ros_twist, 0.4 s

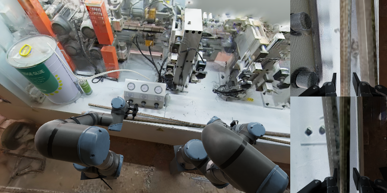R 135 -620 647, 30 -10 -95, -91 27 -31, 33. L 350 78 641, 29 -10 -95, -91 28 -30, 34. Camera -181 -18 1687, 53 -3 -85, -8 -100 -1

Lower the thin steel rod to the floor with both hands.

right_twist: {linear: {x: 0.002, y: 0.001, z: -0.006}, angular: {x: 0.00, y: 0.00, z: 0.00}}
right_gripper: {position: 0.030}
left_twist: {linear: {x: 0.001, y: -0.001, z: -0.005}, angular: {x: 0.00, y: 0.00, z: 0.00}}
left_gripper: {position: 0.031}
